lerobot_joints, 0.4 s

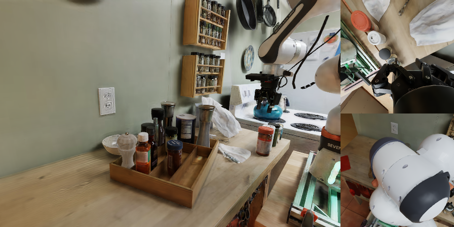R joints -40 -26 6 -164 9 139 80, 290 -192 156, 4 3 -100, 85 -52 2, 66. Camera 59 753 327, 66 -71 -24, -73 -69 3
{"j1.pos": -39.9, "j2.pos": -26.4, "j3.pos": 5.8, "j4.pos": -163.8, "j5.pos": 8.5, "j6.pos": 138.9, "j7.pos": 79.9, "grip.pos": 74}

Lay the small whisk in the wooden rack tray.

{"j1.pos": -33.4, "j2.pos": -25.8, "j3.pos": 11.1, "j4.pos": -163.2, "j5.pos": 18.5, "j6.pos": 139.1, "j7.pos": 93.7, "grip.pos": 75}
